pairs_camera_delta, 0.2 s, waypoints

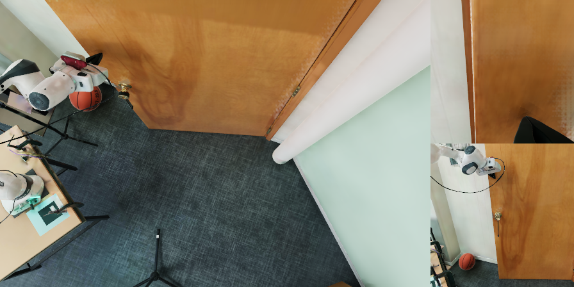R -459 -346 1298, 34 -62 70, 93 31 -19, 0. Camera 1527, 0 -20 -98

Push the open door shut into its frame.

position x=+18 y=-102 z=+10 rotation rx=+0.0 ry=+0.5 rz=-0.1
